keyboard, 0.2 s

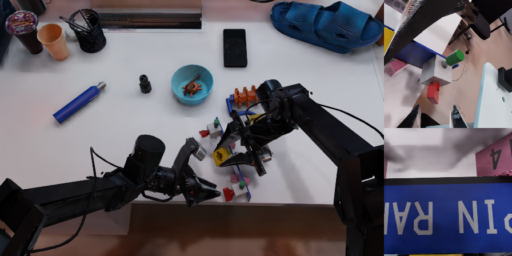R 51 766 316, -75 61 -25, 32 0 -95, 34. L 29 762 235, 91 42 -4, 28 -67 -69, 25. Camera 843, -2 89 46, 100 3 0

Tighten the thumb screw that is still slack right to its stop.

R> x11 L> d2 f5 s1 k1 l1
